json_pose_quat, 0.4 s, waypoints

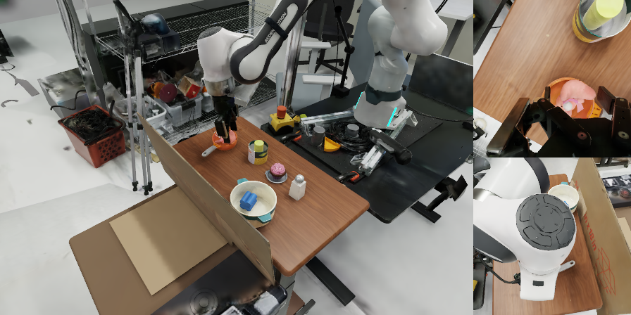R 547 -178 51, -11 12 -99, 79 62 -1, 70. Camera 984 508 655, -42 -63 -66, -83 56 0
{"arm": {"position": [0.547, -0.178, 0.051], "rotation": [0.074, -0.437, -0.896, -0.029], "gripper": 0.070}}

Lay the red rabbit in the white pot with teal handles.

{"arm": {"position": [0.553, -0.176, 0.044], "rotation": [0.062, -0.445, -0.893, -0.039]}}
